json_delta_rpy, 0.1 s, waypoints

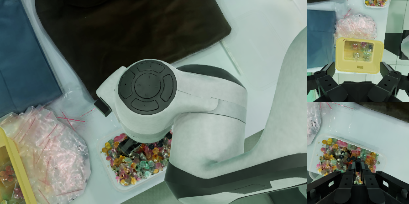R 255 18 91, 1 2 -100, 30 -95 -2, 9. L 324 308 313, -1 -1 -100, -100 -2 1, 85. Camera 138 66 854, 21 -12 -97, -48 -88 0

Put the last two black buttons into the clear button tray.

{"right": {"position": {"x": -25.2, "y": 20.6, "z": -28.0}, "rotation": {"roll": -1.0, "pitch": 0.4, "yaw": -18.4}, "grip": 0.00}}
